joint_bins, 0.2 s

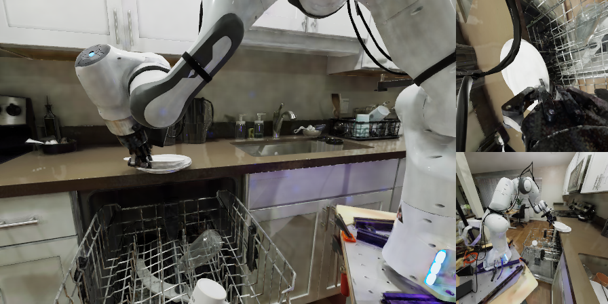R joints 12 31 -1 -97 -48 124 23, 699 10 59, 20 -59 -78, -26 74 -62, 12. Camera 235 527 245, 36 -91 -23, -93 -37 0

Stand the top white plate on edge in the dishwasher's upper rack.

129 118 130 130 132 117 121 0
